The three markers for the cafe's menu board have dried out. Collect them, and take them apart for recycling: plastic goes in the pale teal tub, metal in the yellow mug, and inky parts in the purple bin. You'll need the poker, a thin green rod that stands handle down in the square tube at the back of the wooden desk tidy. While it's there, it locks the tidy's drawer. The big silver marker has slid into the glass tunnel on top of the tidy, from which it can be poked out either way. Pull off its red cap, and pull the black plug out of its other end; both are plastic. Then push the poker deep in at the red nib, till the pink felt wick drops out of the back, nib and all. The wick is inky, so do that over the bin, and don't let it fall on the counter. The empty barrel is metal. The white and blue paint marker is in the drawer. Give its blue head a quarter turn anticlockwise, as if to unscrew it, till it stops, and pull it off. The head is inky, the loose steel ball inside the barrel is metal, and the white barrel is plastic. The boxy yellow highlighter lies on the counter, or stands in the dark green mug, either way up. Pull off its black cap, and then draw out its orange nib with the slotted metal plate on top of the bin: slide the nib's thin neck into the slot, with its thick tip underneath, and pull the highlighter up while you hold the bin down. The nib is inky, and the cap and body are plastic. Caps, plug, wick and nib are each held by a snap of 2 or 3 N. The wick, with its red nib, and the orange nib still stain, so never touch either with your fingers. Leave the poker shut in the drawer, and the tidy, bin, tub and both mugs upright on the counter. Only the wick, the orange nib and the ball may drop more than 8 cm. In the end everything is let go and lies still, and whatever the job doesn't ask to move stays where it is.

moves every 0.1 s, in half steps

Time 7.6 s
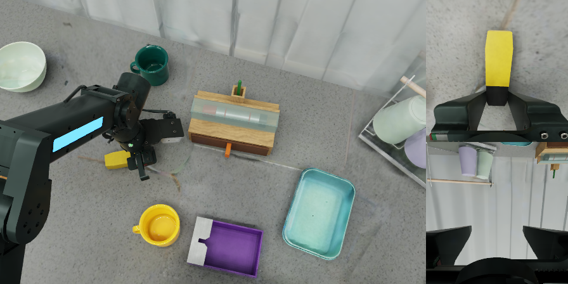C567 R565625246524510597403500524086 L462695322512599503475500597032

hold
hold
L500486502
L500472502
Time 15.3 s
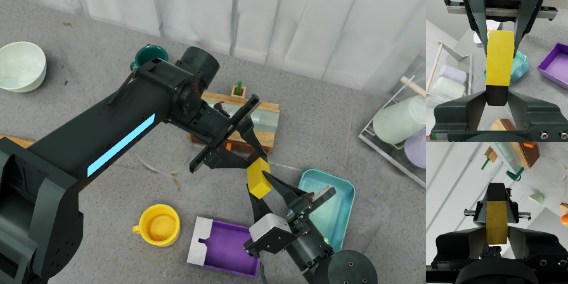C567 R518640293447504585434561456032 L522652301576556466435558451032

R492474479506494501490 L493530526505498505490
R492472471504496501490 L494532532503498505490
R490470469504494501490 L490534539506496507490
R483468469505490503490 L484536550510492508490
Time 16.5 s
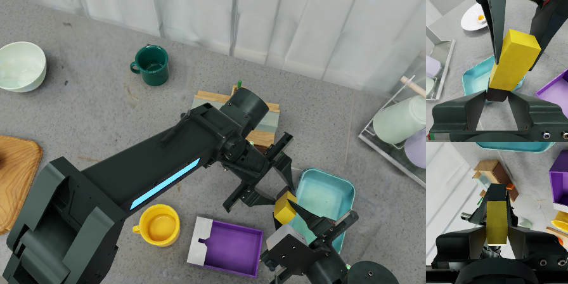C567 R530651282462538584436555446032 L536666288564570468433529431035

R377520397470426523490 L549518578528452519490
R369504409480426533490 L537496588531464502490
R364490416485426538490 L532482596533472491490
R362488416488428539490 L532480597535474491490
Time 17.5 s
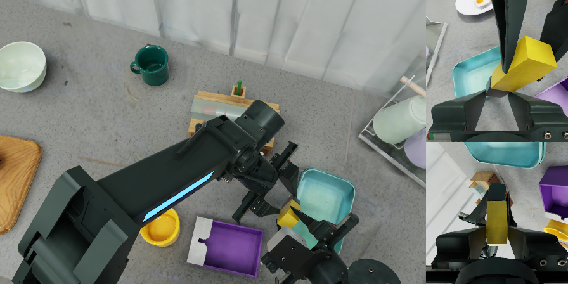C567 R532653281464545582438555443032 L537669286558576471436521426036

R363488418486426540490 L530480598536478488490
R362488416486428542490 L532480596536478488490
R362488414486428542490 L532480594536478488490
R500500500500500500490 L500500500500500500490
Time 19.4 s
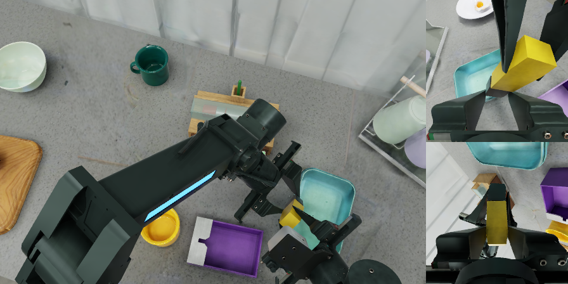C567 R533653280467546582438555444032 L538669286560574470435522427036

R474480491503488505490 L492518522507492507490
R474476493505488505490 L493518526507492507490
R472474492506488507490 L493518526507492507490
R469474490506488507490 L492520528510492508490
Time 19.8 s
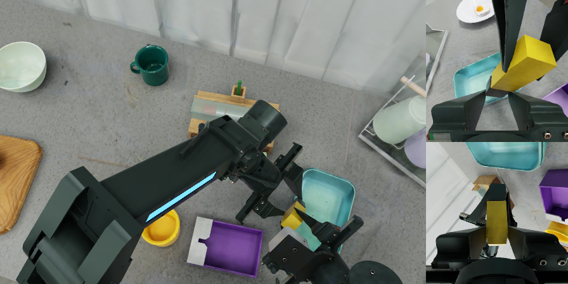C567 R533652280469547582438555444032 L539668285561573468435522428036

R467472488506488507490 L490524531510492508490
R467470486506486509490 L489526535510490510490
R462470485504484509490 L487530537510490510490
R460468484504484509490 L484532542513488512490
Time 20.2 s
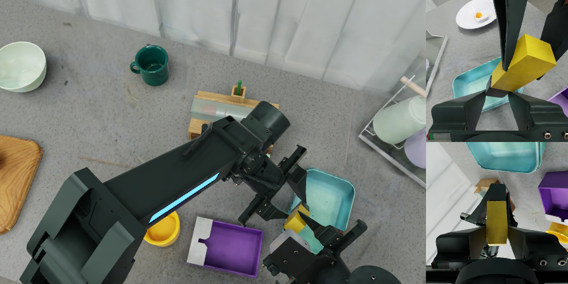C567 R534651278472549583437556446032 L541667283562570464434522428036

R456466483504482511490 L483534546513488514490
R454468487506480511490 L480538551515486515490
R451472490507478513490 L477540556518486517490
R449472490509478513490 L475542558520484518490
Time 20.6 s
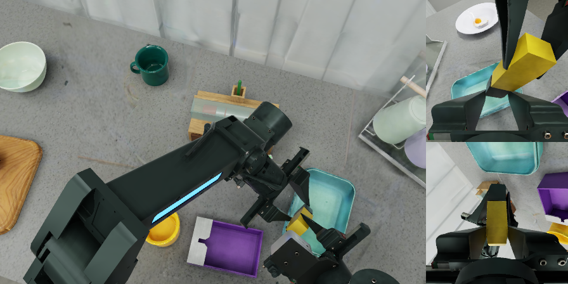C567 R535650277475550583436556447032 L542666281562568461433521429036

R449472492509476513490 L475542558522484518490
R449472492509476513490 L476542560522484518490
R450472494509474513490 L476542562522484518490
R450472494509474513490 L476542562522484518490
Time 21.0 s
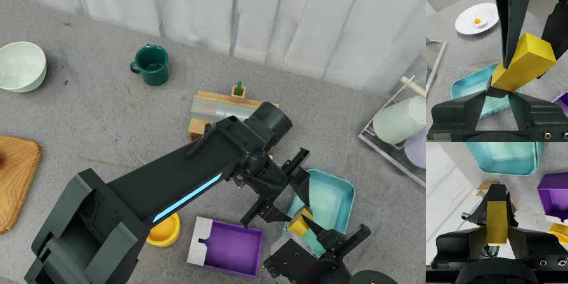C567 R535650277476551583436556447032 L542666281562568461433520429036

R448472494509474514490 L476542562522484518490
R448472494509474514490 L476542560522484518490
R448472494509474514490 L474542561522484518490
R448472494509474514490 L474542563522484518490
R448472494509474514490 L476542562522484518490
R448472494509474513490 L476542560522484518490
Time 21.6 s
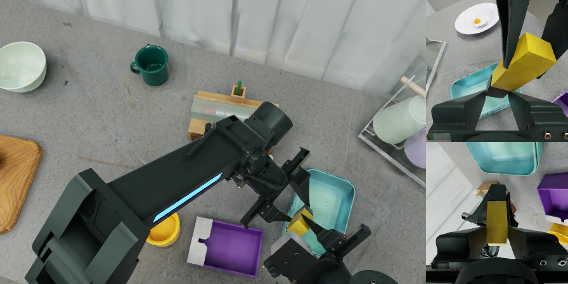C567 R535650277476551583436556447032 L542666281562568460433520429036

R448472494509474513490 L476542560522484516490
R447472492509474513490 L476542562522484516490
R447472492509474513490 L476542562524484516490
R500500500500500500490 L500500500500500500490
hold
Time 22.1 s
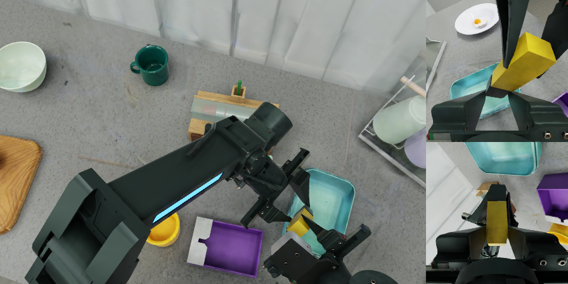C567 R535650277476551583436556447032 L542666281562568460433520429036

L498502502
L496504503
R498498500 L496504503
R504500497502496502490 L503504504503498504490
R511500496505496503490 L509506502505496505490
R525506493509492506490 L521510502507492507490
R533512491512488508490 L527514503510488508490
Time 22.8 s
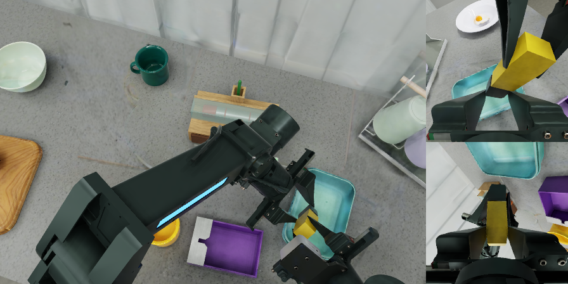C567 R539651276472547584435556448032 L545667281561571465434521428036

R538516488514486507490 L531518502512486508490
R540520488516486507490 L533520501514488507490
R542524487516488507490 L535524501516488507490
R538524488515488505490 L533524501515490505490
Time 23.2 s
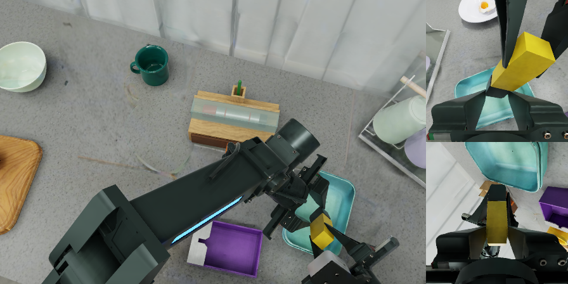C567 R546656274464538585436556447032 L551672281560576476438525426036

R527514492511492502490 L523516501511494502490
R521512494509494502490 L517514503510498500490
R519514494507494503490 L517514503512500500490
R519514492507494505490 L516514501514500499490
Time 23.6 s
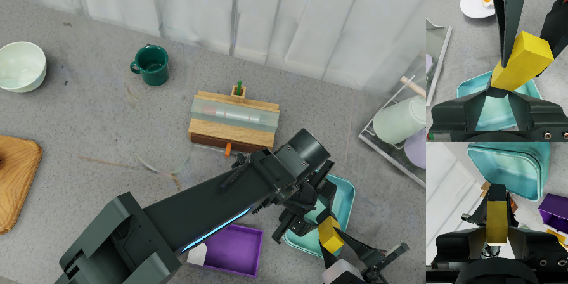C567 R551659273460533585437557448032 L555674281560578482440529426036

R515512495507494503490 L515512501512500500490
R511508496504496501490 L511510502510500500490
R511508496504496501490 L510510500512504498490
R511508494505496503490 L510512500518506496490
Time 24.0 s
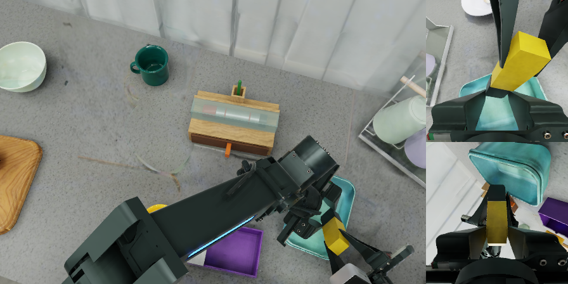C567 R553661273458530585437558448032 L557676281561578487440534427036

R511510494505496503490 L510514500519508494490
R507504496 L507508503516506497490
R504496497 L505502503517510494490
R500496498 L502500502523514491490
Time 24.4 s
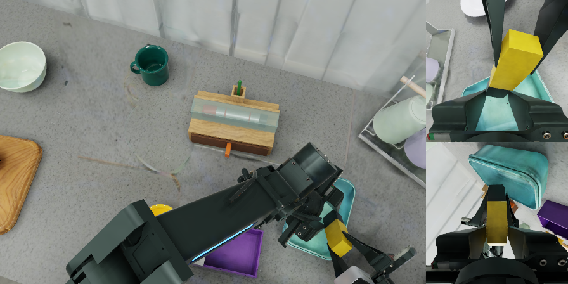C567 R555663272457529585437558448032 L559677281564577491440542432035

R498496498 L500500502526516488490
R498494498 L500498502526516488490
R500492500 L500496502523514491490
R500494500 L500496500519514494490
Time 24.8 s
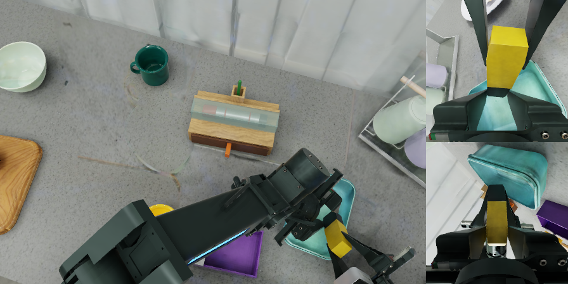C567 R555663272457529585437558448032 L559677282568573495439553441033

R498494500 L500498500514510497490
R498496500 L498500498510508500490
L498500498506506501490
L498500498506506501490
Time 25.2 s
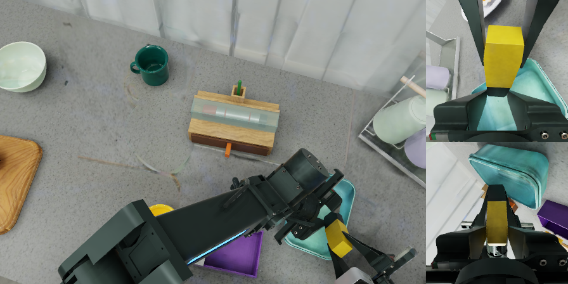C567 R555662272457529585437558449032 L559677282569572496439555443033

L497500496506506501490
L497502496504504501490
hold
hold
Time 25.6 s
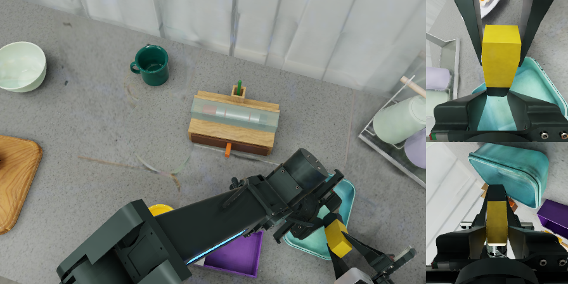C567 R554662272456528585437558448032 L559677282569572496438556446032

hold
R498498500 L496506503501500504490
R496496501502496500490 L493508506503498504490
R494494501504496499490 L488514511503494505490
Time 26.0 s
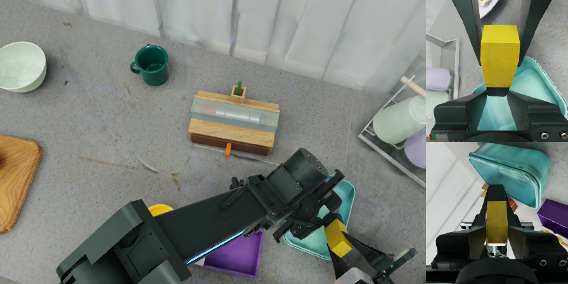C567 R554662272456528585437558448032 L559677282569572496437557446032

R492492500506494501490 L485520515504492507490
R490490500506492501490 L484524520504492509490
R487486499508490500490 L480528521504490511490
R485484497508490500490 L478530523504488511490
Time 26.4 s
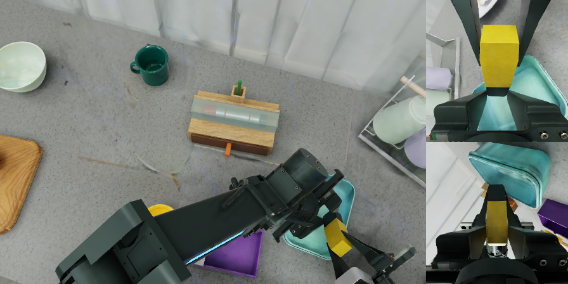C567 R554662272456528585437558448032 L558677283569572497438557447032

R483482495508488500490 L475534526503488514490
R482478493508488500490 L475534526503488514490
R484476491508488500490 L475534526503488514490
R494486493 L486522503497494507490
R505496495499506496490 L501508487
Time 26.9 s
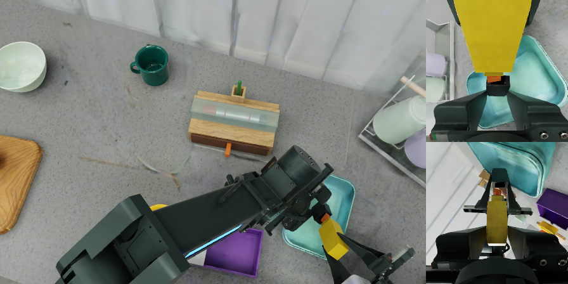C567 R551657271449523583441560446032 L554681288564577504437556446032

R509498494497506496490 L505504485494502499490
R511500494497508496490 L508500488493502497490
R511500494495508497490 L508498488493502497490
R511500492495508497490 L507496486493502497490
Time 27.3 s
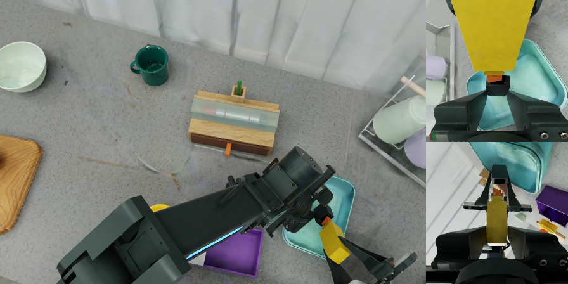C567 R551656269449523583440560447032 L555681287565576503437556446032

R512498489495510497490 L510494482493504495490
R513498485493512497490 L514490481493504493490
R514496489493512497490 L514488481493504493490
R514498491493510497490 L513488485493504493490
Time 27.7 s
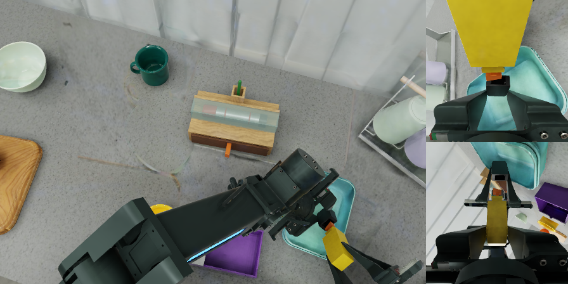C567 R551653266451525584439559447032 L557680284566575500437556447032

R513502491493510497490 L512488487493504495490
R513502491495510495490 L510486490493502495490
R513500491495510495490 L508490488493502495490
R513502495495508495490 L505492487493502497490
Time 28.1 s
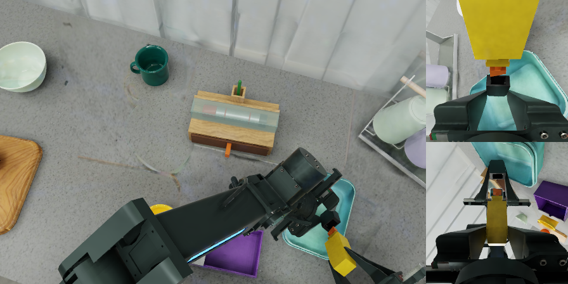C567 R551651264453526584438558447032 L558679283568574498437557447032

R512506498495508497490 L506492489
R510510500495508497490 L504492491
R511508502497508496490 L505494493
R513506503497508496490 L503494495
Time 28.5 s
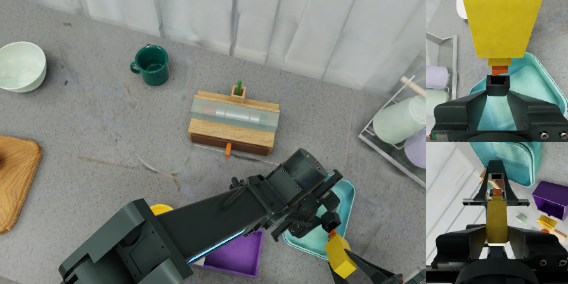C567 R551652263453527584438558447032 L558679283568574498437556447032

R511506504499506496490 L503492493
R509504502 L503492493
R507502503 L503494495
R504500501 L502498498
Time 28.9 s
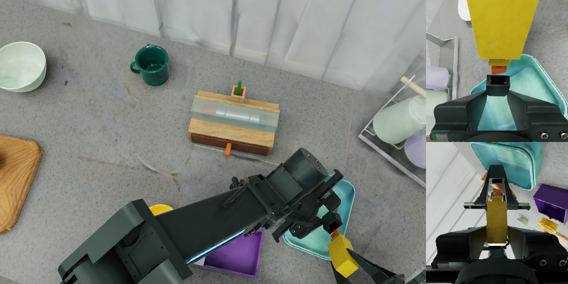C567 R552652264456528585438558448032 L558678282568573496437556446032

hold
hold
hold
L501504504499496504490
L500508508496494509490
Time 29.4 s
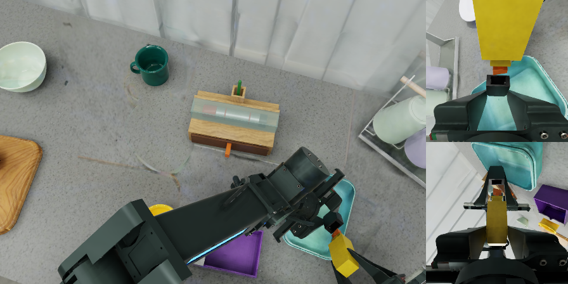C567 R552652264456528585438559448032 L559677283568573496437555445032

L495520515490488518490
L488538519483482528490
L481548518480480533490
L481546518481480535490
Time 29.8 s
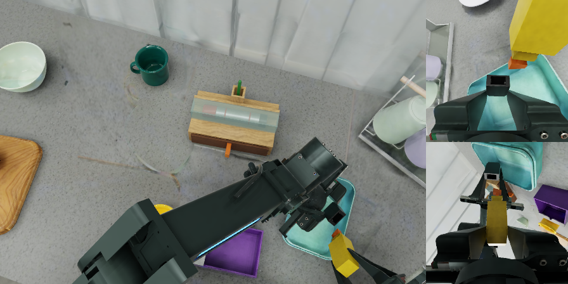C567 R552652264456528585438559448032 L560680287558581496436542435032

L482538512485484528490
L480530504490490518490
L486524501494494511490
L490518502497496507490
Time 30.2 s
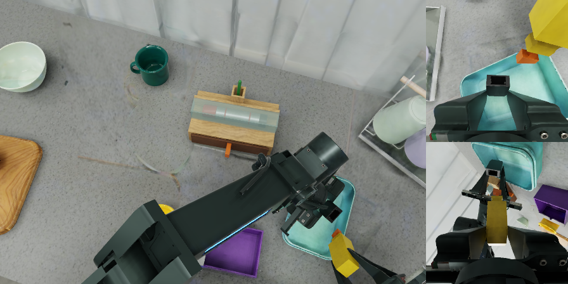C567 R552652264456528585438559448032 L558682288551586494437533430032

L492516502499498504514
L492516500499498504514
L492514500499498504513
L492512502
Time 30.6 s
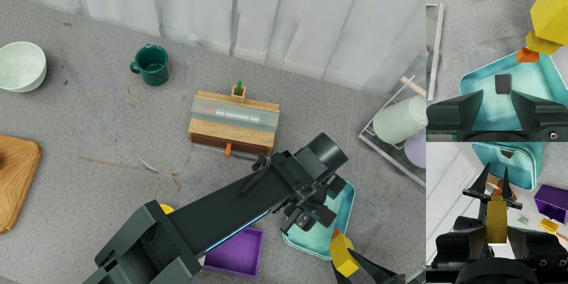C567 R552652264456528585438559448032 L558683288550586494437532429045

L494510501
L496506501
hold
R491496494495496503490 L498494500
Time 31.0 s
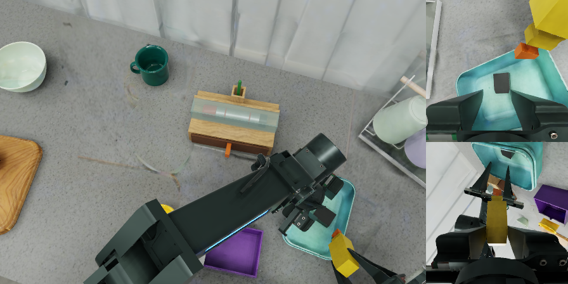C567 R552652264456528585438558448032 L557684288549587494437531429045

R479490488489492504490 L496488501
R456482483479484508490 L479464498498502500500
R438480478472480512490 L465438499496504501500
R451488481475484509490 L474440503
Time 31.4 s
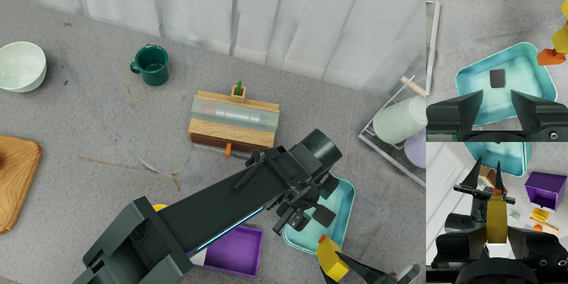C567 R545648261447535578441551437032 L553679288548587492436529429045

R455496491475486507490 L461456498493506497500
R449494502475486505490 L440472488486510501500
R442488506475484505490 L430464486484512501500
R464494501482490504490 L456468497492508500500
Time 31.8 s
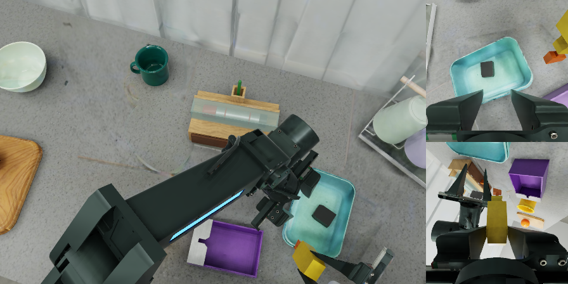C567 R535646261439543566446539425032 L542674287546587484434522429045

R464498505482492502490 L456478493490510500500
R454498514480488500490 L443488483486512501500
R443496520478486501490 L425486483480514502500
R462500512484490501490 L446486495488510500500
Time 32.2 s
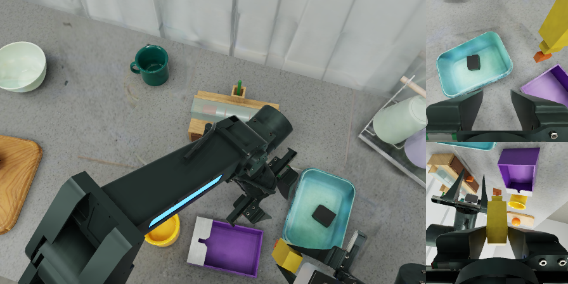C567 R527646263434550556453530417032 L531673286543586474430514430045

R460506512484490499490 L449490488487510499460
R451510518479488498490 L441494481485512499460
R441512522477486499490 L427494482482512500469
R460510516484490499490 L443492493488510500488
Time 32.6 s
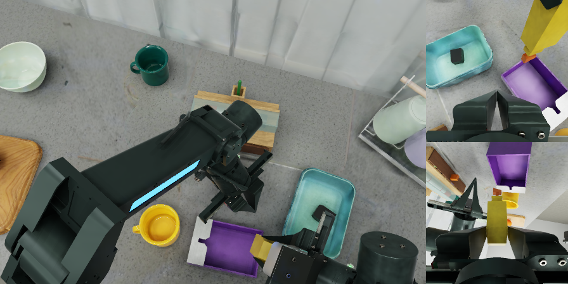C567 R518648266430557544461521410032 L519673284540584464426506433000

R462518514483490497490 L447492489488510500500
R455526518483488495490 L441494481484512499500
R442532518478484494490 L427498480480512500500
R460524512485490495490 L443498489486510501500
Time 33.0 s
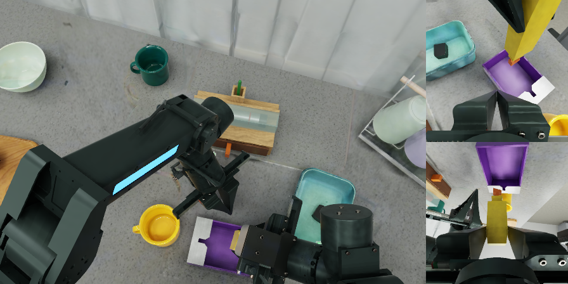C567 R509652269429563531469512406032 L507673283537581455423500436000

R465530509485490495490 L450500486486510501500
R466538511485490495490 L453498481486510501500
R463540510487488495490 L452496485486508501500
R471534506489490496490 L457498488488506500500
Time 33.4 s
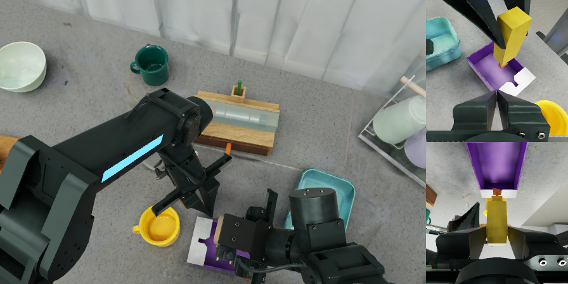C567 R503659271429568521475504403032 L499674282534578448420494440000

R481528506493494497490 L473498489492506500500
R488526502496496499490 L487496488494504499500
R493522504 L492496491
R491516504 L492496491
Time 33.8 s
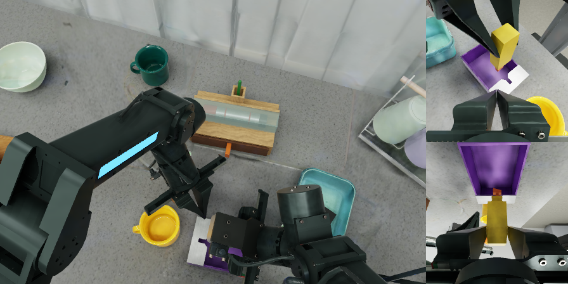C567 R502664271430569517477501403032 L496674281533577445419493441000

R491514506500496500490 L494496491
R491514504 L494494493
R494516501 L497494495
R496514501 L497494495
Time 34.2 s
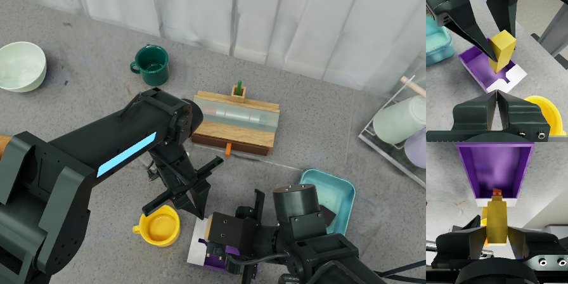C567 R501666271430569516478501402032 L495674280533576445419492441000

R496508503 L499492496
R498504500 L499492496
L500492498
L502494498
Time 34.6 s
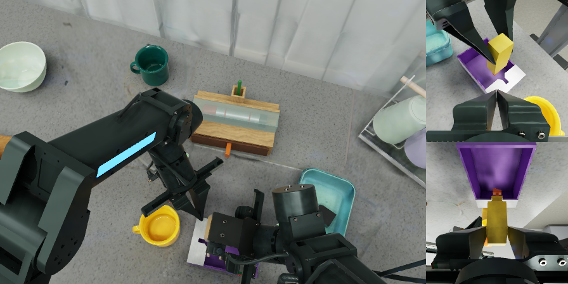C567 R501667272430569516478501402032 L495674280533576444419492442000

L502496500
hold
hold
hold
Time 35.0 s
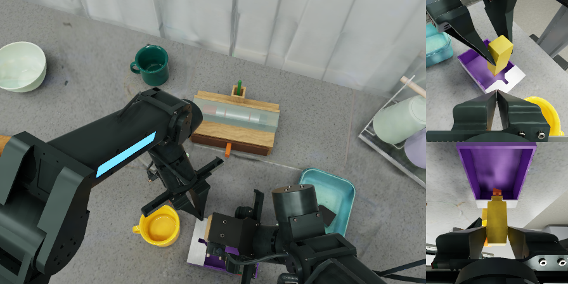C567 R501667271430569516478501402032 L495674280533576444419492442000

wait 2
L502508498
L505518493
L506534491
L508546490500502502500
R492500502 L503548495501502504500
